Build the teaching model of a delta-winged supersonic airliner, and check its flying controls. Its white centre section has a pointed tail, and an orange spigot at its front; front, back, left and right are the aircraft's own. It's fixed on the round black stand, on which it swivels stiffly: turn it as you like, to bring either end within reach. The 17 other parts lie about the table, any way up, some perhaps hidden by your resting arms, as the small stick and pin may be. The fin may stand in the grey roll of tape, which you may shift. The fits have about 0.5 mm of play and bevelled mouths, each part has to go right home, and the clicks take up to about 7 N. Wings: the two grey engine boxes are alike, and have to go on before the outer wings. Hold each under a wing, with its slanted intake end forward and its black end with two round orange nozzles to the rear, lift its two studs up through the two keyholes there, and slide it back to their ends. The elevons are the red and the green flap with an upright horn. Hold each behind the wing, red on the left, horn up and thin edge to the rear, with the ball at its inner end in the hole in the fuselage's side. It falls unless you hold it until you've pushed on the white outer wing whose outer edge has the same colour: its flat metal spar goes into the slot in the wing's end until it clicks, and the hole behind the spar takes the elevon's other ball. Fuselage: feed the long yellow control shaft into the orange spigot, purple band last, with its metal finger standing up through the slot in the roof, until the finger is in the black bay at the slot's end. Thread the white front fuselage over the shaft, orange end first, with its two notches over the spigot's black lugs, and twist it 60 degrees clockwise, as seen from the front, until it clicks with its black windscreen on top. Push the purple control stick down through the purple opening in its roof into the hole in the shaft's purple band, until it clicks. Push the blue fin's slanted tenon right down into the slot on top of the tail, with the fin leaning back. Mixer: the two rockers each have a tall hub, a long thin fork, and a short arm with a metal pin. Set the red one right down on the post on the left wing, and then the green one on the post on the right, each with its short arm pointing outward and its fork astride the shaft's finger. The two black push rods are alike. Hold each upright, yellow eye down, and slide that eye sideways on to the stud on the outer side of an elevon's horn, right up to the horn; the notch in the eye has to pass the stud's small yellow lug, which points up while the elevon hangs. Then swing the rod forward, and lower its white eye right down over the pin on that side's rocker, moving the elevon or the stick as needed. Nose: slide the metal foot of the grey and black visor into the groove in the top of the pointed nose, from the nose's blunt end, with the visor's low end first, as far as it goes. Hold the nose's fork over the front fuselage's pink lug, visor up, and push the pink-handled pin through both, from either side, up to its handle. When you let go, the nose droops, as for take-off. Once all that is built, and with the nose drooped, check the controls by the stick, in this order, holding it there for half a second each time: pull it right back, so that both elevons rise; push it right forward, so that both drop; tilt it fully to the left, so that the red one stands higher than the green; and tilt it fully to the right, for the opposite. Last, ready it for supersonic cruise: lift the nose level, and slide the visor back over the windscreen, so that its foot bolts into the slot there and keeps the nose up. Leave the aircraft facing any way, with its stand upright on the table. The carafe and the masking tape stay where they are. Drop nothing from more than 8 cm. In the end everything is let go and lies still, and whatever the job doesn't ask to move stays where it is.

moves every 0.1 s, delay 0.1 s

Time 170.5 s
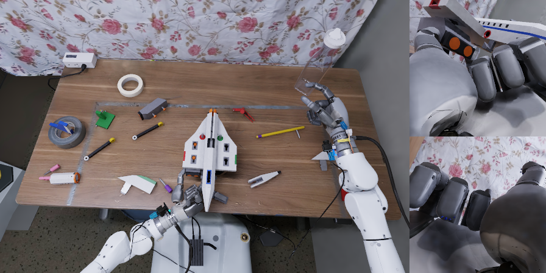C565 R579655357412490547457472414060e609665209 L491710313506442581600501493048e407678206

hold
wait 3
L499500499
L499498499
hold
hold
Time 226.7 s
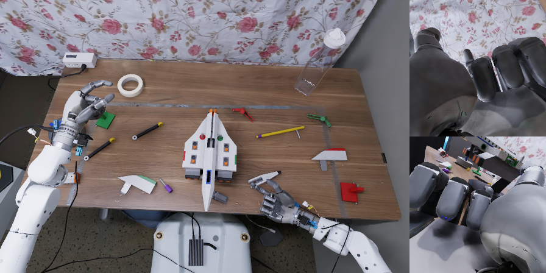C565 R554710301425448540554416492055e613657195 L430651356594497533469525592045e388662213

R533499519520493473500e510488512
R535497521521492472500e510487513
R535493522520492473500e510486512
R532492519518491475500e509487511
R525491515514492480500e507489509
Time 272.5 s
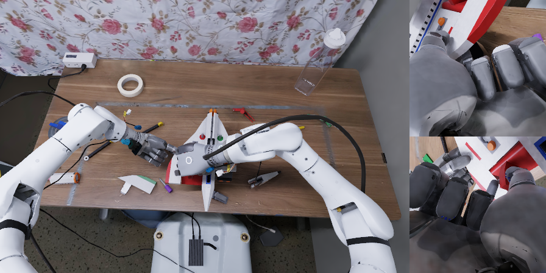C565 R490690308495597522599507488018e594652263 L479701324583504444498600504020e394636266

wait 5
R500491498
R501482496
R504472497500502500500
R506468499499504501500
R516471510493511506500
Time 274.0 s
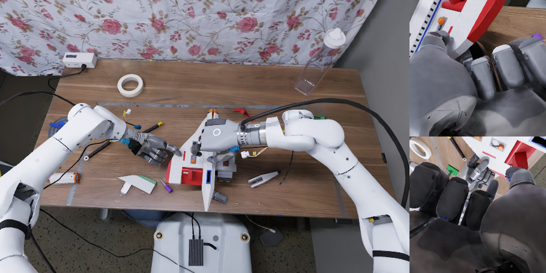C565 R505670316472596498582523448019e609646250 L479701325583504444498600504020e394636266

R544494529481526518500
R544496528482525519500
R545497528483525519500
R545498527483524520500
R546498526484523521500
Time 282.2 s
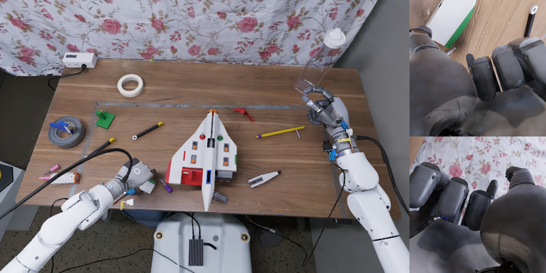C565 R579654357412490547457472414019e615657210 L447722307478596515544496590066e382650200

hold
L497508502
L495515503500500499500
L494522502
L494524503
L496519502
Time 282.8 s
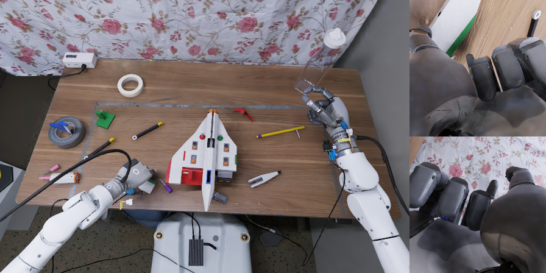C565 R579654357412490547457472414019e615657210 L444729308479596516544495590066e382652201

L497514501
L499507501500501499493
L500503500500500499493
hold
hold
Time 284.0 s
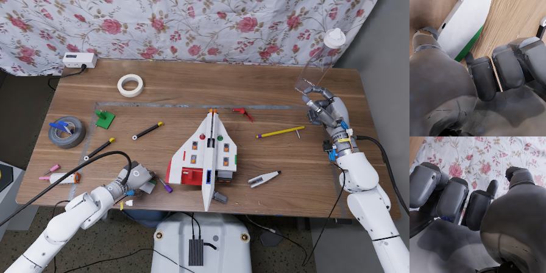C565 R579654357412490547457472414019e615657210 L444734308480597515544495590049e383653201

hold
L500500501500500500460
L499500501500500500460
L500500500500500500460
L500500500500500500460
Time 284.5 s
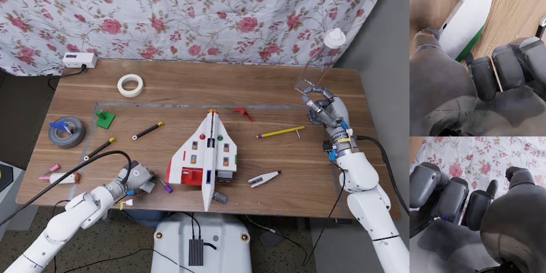C565 R579654357412490547457472414019e615657210 L443734309480597515544495590048e383653202

L500500500500500500460
L500496500
L500493500
L500484500
L500478499
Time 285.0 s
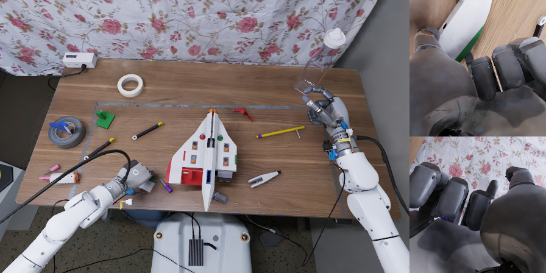C565 R579654357412490547457472414019e615657210 L444731309480597515544495590048e382652201

L500475500
L500476500
L500486499
L499495499
L500501498
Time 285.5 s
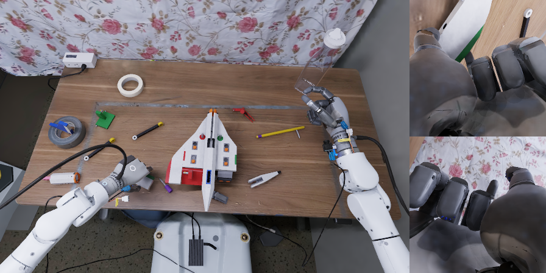C565 R579654357412490547457472414019e615657210 L443722309480597515544495590048e381649201

hold
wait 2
L501499499500500499490e500499500
L505497498498498495490e500500498
L510493497496495490490e501501496
L512488498495492486490e502502494
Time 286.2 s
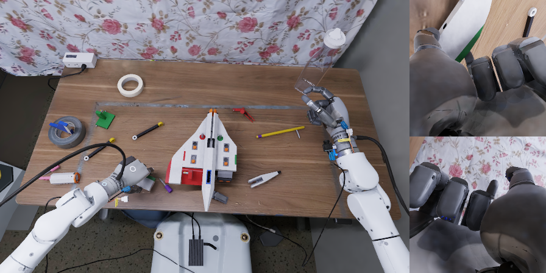C565 R579654357412490547457472414019e615657210 L446721308487598512541495591048e381649200

L513484498494490482490e502502492
L514480499493489479490e502501491
L512477501493488477490e503501490
L509475503492487477490e503502489
L506474503492486477490e503502489
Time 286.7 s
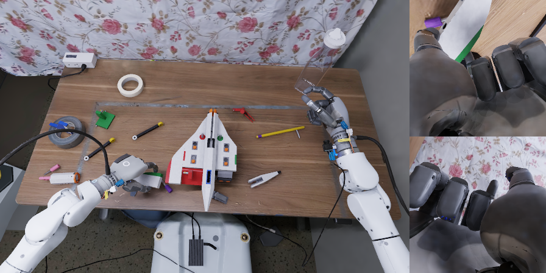C565 R579654357412490547457472414019e615657210 L454710307524597498521496598048e382650196

L503474505492487478490e503501489
L500475505492488479490e503501490
L497477506493489481490e503501491
L495481506495490485490e502500492
L495486505496492489490e502500493
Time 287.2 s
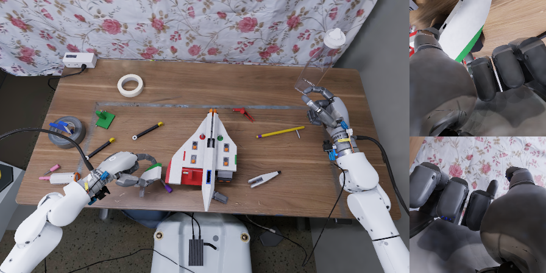C565 R579654357412490547457472414019e615657210 L456697309558582494502506600048e383651192

L496492503498495493490e501500496
L498496501499498497490e501500498
L498499501
L498500501
L498500501
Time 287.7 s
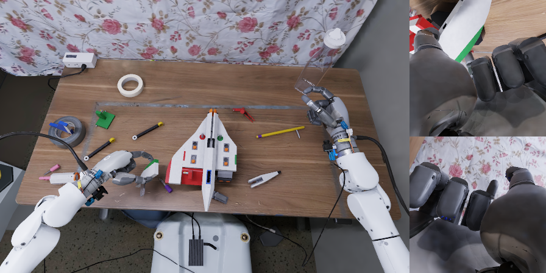C565 R579654357412490547457472414019e615657210 L455695309562578494498509600048e384651191

L498500501
L498500501
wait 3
L502497500500500498490e501501500
L507491500498498492490e502502498
L512484500495495485490e503504496
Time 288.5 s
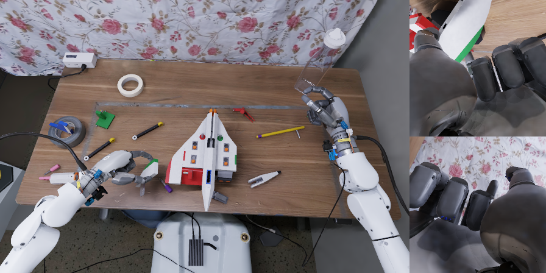C565 R579654357412490547457472414019e615657210 L456693310567574494497510599048e384651190

L514480499492493479490e505505494
L515476498491493475490e506506492
L513476499490492474490e507506492
L510477500489492475490e507506492
L507481500490494477490e506505493
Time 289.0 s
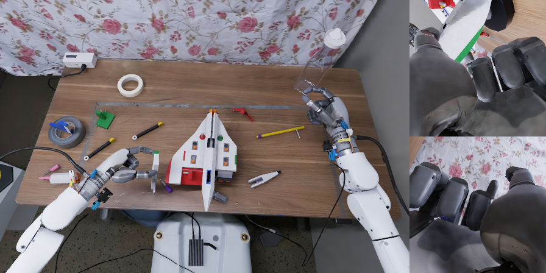C565 R579654357412490547457472414019e615657210 L461681310592538496492530595048e387654187

L505486500492495482490e505504495
L502493500495497490490e504503496
L502498499498499496490e502501498
L502500499
L502501499
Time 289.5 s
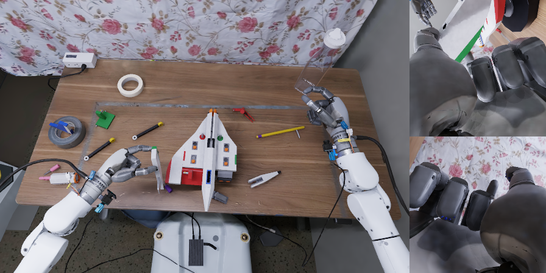C565 R579654357412490547457472414019e615657210 L462676310598521498494538592048e388655185

hold
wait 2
L501499500499500499490e500500500
L504495500498499495490e502503499
L508489501497498489490e505506499
L513483502496497483490e509511498
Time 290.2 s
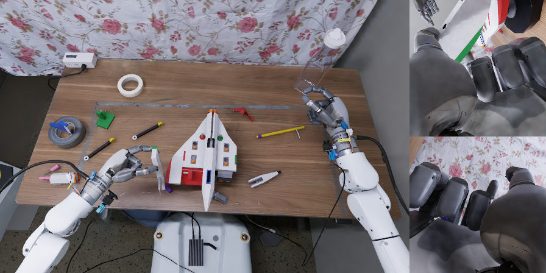C565 R579654357412490547457472414019e615657210 L463675311599514499495541591048e390657185

L516478503495497478490e512515498
L517474504493496474490e515517499
L517471506492496470490e518519499
L517470506490497467490e521521500
L517470507489498465490e523522501
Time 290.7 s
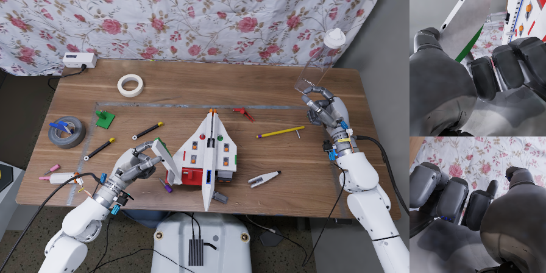C565 R579654357412490547457472414019e615657210 L470662313594466508512553584048e397664184

L516470508488499464490e525522502
L517471508487501463490e526522503
L518472508487502463490e527521505
L520474507487504463490e528520506
L522476506487506464490e529519507
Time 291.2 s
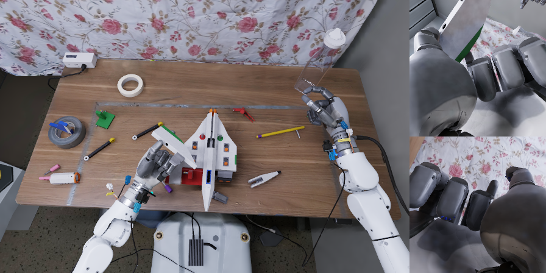C565 R579654357412490547457472414019e615657210 L477650318554420524548554569048e409674185

L523477505488508466490e528517507
L525477503489509468490e527515508
L525477502490509471490e525513508
L525478500491510474490e523511508
L523479499493509478490e520509507
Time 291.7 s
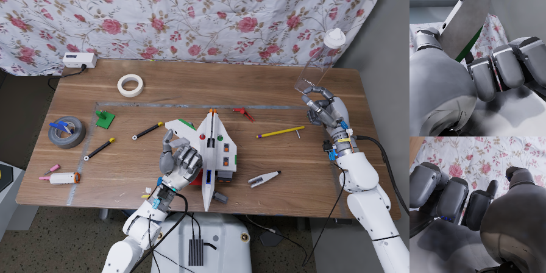C565 R579654357412490547457472414019e615657210 L487641320511409540581531549048e421680188

L520482498495508482490e516507506
L515485498497507487490e512505505
L509489499498504493490e507503503
L504493499500501497490e503501502
L501496499
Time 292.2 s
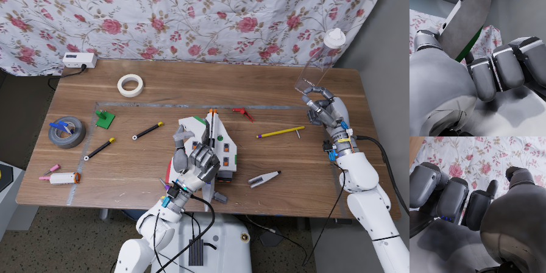C565 R579654357412490547457472414019e615657210 L494636319497411546590518540048e427683189

L501497499
hold
L500498500
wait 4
R492497495503499499513
R485493491506497497513
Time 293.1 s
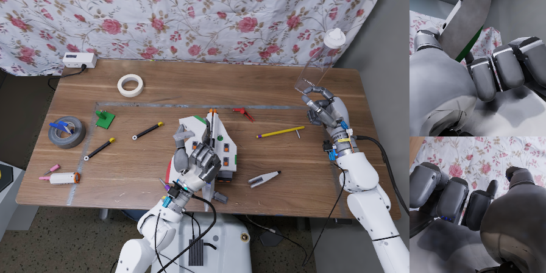C565 R578654356412490547457474414025e614657210 L494636319497411545590517540048e427683190

R473488483511495495508
R466485477514493493500
R456481469518491491500
R451479465521490490500
R447476463523490490500
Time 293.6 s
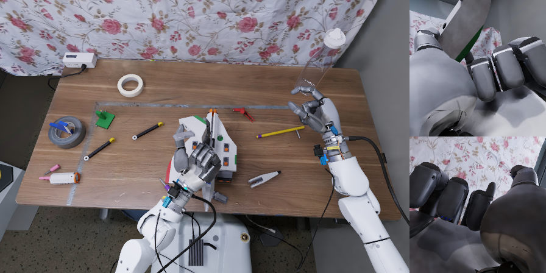C565 R560645344406494533467506406031e612660210 L494636319497411545590517540048e427683190

R448475463524490490500
R449472462525489490500
R450472462525489490500
R451472462526489490500
R451472462526489491500
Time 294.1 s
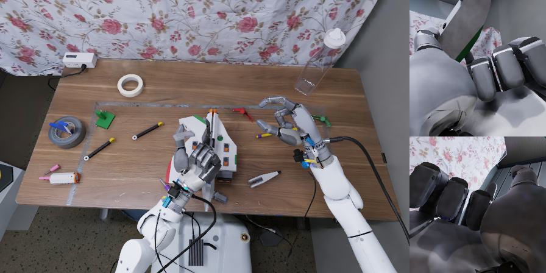C565 R533634325401506514491551414031e607665215 L494636319497411545590517540048e427683190

R455474467524491492500
R459477471521492494500
R465483480515494497500
R469489487510496498500
R476495494504498499500
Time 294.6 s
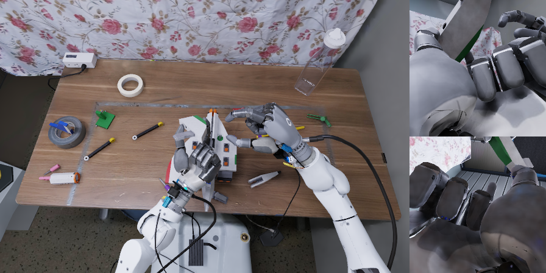C565 R513627313401516505508574434031e602669223 L494636319497411545590517540048e427683190

R483497498
R491499500
R497498499
hold
hold
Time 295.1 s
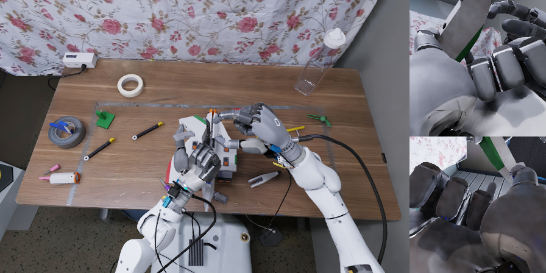C565 R509626312401516504509575434031e599671225 L494636319497411545590517540048e427683190

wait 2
R492498501500499501500
R485498502
R488499501
R490499500
R489500500
R489500499
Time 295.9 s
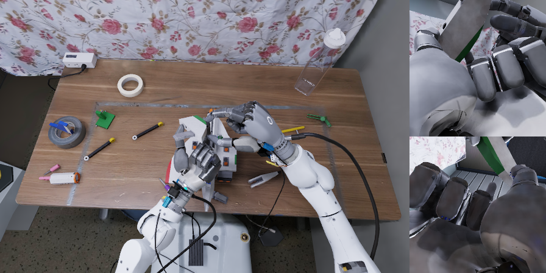C565 R503626313401515504509575434031e597672227 L494636319497411545590517540048e427683190

R491500499
R492500499
R492500499
R492500500
R492501500
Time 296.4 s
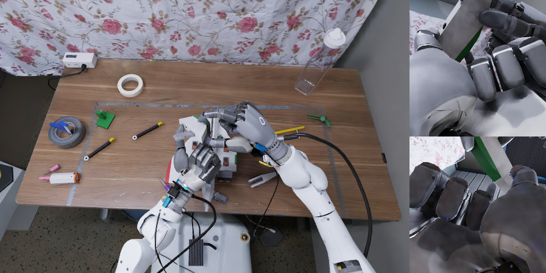C565 R500626313401515504509575434031e595674228 L494636319497411545590517540048e427683190

R495500499500499500467
R498500499500499500467
R500500500500499500492
R500500500500500500491
R500500500500500499491
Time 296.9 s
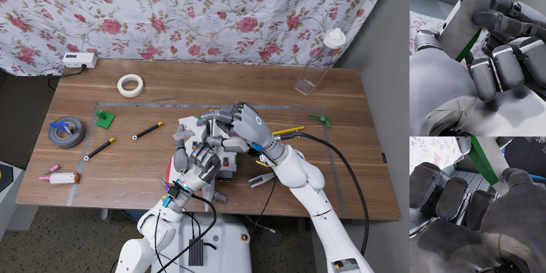C565 R498626313401515503509575434011e594674229 L494635319497411545590517540048e427683190

hold
hold
hold
hold
L500500500500500500518
L500500500500500500518
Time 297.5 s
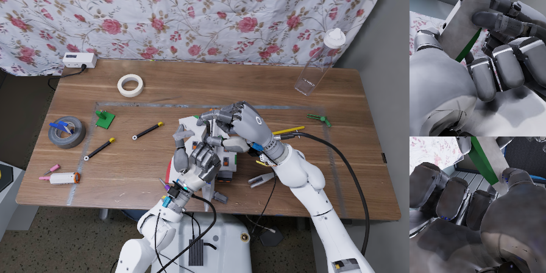C565 R498626313401515503510575434011e595674229 L494635319497411545590517540048e427683190

L500500500500500500516
hold
hold
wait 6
L500508496
L501517491
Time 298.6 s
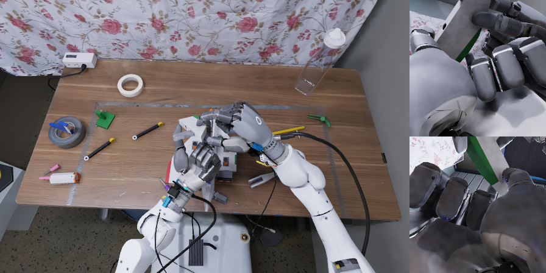C565 R498626313401516503510575434011e595674229 L494636319496411545590517541060e426682189

L500527489500500502500
L499531488500500503500
R503506502496499498491 L488526499504495511500
R506512504493498495491 L478518510509491519500
R510523506487496489491 L467510520512488525500
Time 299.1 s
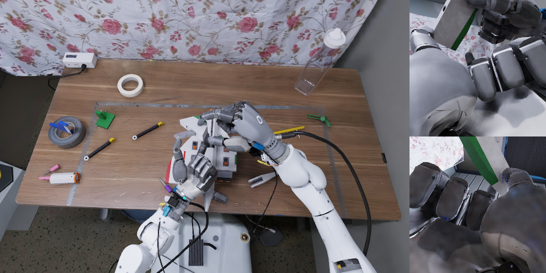C565 R500627313402518501512571431011e598671229 L490647316507408538584526547060e421680187

R514529507483495486491 L463506525514487527500
R518537508478494482491 L461503527515486528500
R521541508474493480491 L461502528514486529500
R524543508473493480491 L459500528513487530500
R525542507472494481491 L458499527513488530500
